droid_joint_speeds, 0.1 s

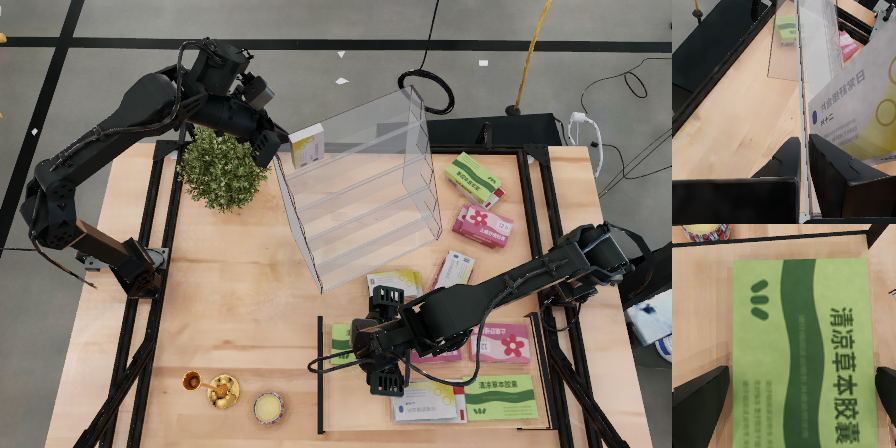R joints 24 109 96 -53 10 24, -148 -31 170, 2 42 -91, 100 -4 0, 78. L joints 41 84 92 -55 19 -1, 195 126 323, 15 -71 -69, -86 -44 27, 3. Camera -291 17 1058, 39 2 -92, 2 -100 -1

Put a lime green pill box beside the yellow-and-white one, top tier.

[0.02, -0.02, -0.05, 0.05, 0.04, -0.02, 0.10, 0.00, 0.00, 0.00, 0.00, 0.00, 0.00, 1.00]
